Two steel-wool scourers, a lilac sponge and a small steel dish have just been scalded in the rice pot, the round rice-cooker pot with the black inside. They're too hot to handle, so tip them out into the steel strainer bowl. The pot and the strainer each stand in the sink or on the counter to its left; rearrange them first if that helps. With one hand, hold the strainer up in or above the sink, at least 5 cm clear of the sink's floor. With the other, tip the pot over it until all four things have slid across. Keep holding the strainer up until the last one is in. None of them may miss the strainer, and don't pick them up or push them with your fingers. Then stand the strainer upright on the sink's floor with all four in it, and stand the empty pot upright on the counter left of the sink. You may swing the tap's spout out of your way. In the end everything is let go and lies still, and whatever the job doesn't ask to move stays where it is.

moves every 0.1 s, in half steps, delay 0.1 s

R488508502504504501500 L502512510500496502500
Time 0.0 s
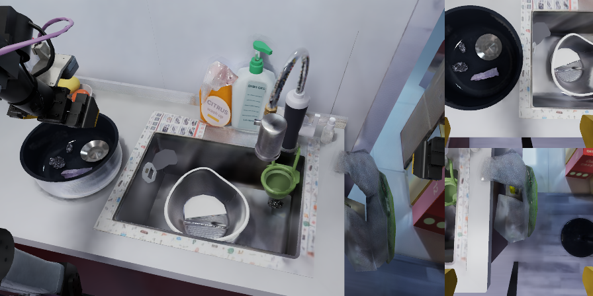C550 R595621331509587548598499482093 L422620368509589544598500479093

R478518504509506504500 L506524519500492502500
R447540509520516510500 L516558548499478504492
R421546514535526511500 L521582573499466506492
R395562524548536515500 L522606598501454506479
R388568540557546517500 L518618615504444507483
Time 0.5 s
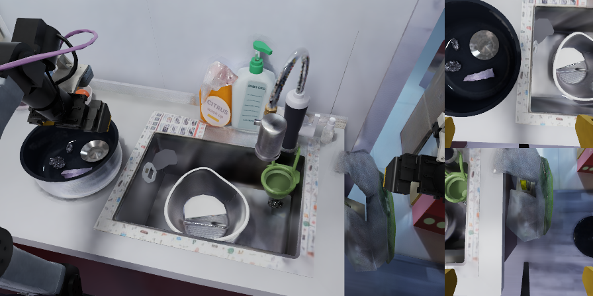C550 R583633330505586550598506481093 L426631373505591540599502484082

R389576554559552518494 L510618618507436507488
R393576567559556518494 L508614617509432506500
R397574574557552517490 L500598600513438503500
R397570576554548515493 L493586583513448503500
R396576579545540511489 L489560557513464501500
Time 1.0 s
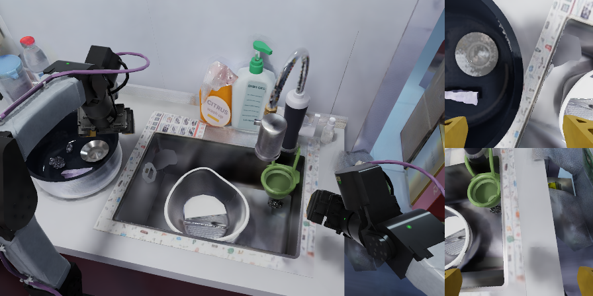C550 R554660334507576565595516472084 L430657391488593535599507516067

R392580580537532511492 L489540543511476502500
R390586578525528511490 L491520526509484502500
R387588575517524515493 L491510516507490503500
R390586572499524523493 L491508506503492504500
R391574576488524531500 L492508502501494504500
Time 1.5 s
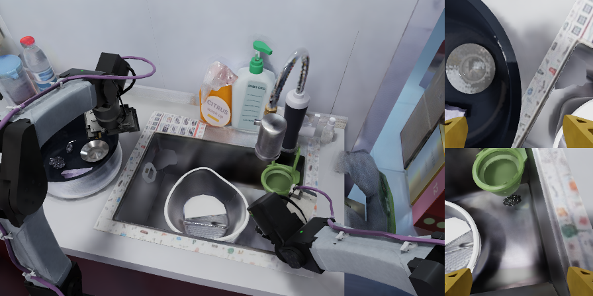C550 R532688342514575565592514464068 L430663398484591538596506526067

R408562566477526535500 L492508500499494504500
R424568546463522536500 L492508500498494502500
R454570524461518529500 L494508499
R474572512461516520500 L496508499
R487560499472510512500 L498506498
